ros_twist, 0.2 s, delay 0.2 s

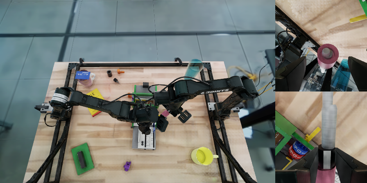R -15 -152 159, -2 2 -100, -76 -65 0, 20. L -43 -105 171, 19 -75 -64, 66 58 -48, 54. Camera -262 10 937, 42 0 -91, 0 -100 -1

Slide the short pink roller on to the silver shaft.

right_twist: {linear: {x: 0.000, y: 0.000, z: 0.000}, angular: {x: 0.00, y: 0.00, z: 0.00}}
right_gripper: {position: 0.000}
left_twist: {linear: {x: 0.003, y: -0.002, z: -0.001}, angular: {x: -0.01, y: 0.00, z: -0.01}}
left_gripper: {position: 0.081}
